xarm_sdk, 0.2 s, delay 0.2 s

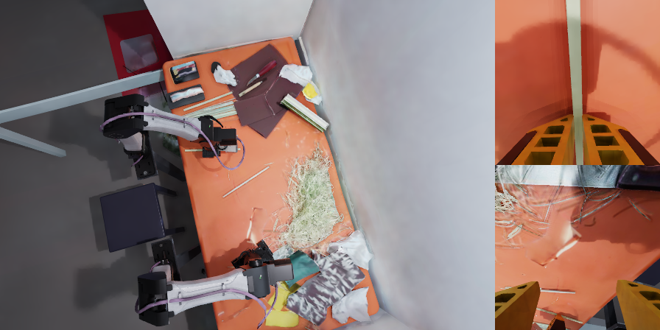R 318 -246 125, -1 20 -98, -94 -33 -6, 67. L 281 166 5, 1 1 -100, -25 -97 -1, 6. Camera 340 -128 1067, 5 18 -98, 96 -27 0
right.set_servo_cartesian([317.8, -246.4, 125.0, -176.3, 11.1, -70.0])
right.set_gripper_position(603)
left.set_servo_cartesian([280.6, 165.9, 5.0, -179.2, -0.3, -14.2])
left.set_gripper_position(55)

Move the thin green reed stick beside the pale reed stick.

right.set_servo_cartesian([317.8, -246.4, 125.0, -176.4, 11.0, -70.1])
right.set_gripper_position(614)
left.set_servo_cartesian([276.6, 165.3, 64.8, -179.6, 0.3, -14.2])
left.set_gripper_position(0)
